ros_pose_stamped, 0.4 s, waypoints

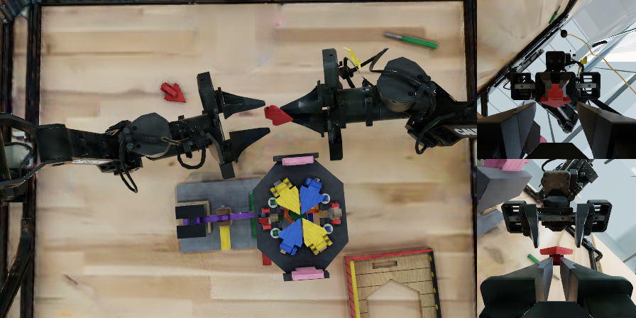R 119 -62 130, -6 98 -17, 74 16 65, 7. L 111 -17 131, 23 -97 -1, 73 16 66, 50. Camera 3 -4 870, 5 3 -100, 0 -100 -3
right_pose: {position: {x: 0.1192, y: -0.0618, z: 0.1303}, orientation: {x: -0.292, y: -0.705, z: -0.580, w: 0.283}}
right_gripper: {position: 0.0074}
left_pose: {position: {x: 0.1107, y: -0.0171, z: 0.1310}, orientation: {x: 0.610, y: 0.365, z: -0.216, w: 0.669}}
left_gripper: {position: 0.0500}

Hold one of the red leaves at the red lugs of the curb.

right_pose: {position: {x: 0.1191, y: -0.0620, z: 0.1304}, orientation: {x: -0.292, y: -0.705, z: -0.580, w: 0.283}}
right_gripper: {position: 0.0000}
left_pose: {position: {x: 0.1137, y: -0.0318, z: 0.1307}, orientation: {x: 0.611, y: 0.365, z: -0.212, w: 0.669}}
left_gripper: {position: 0.0503}
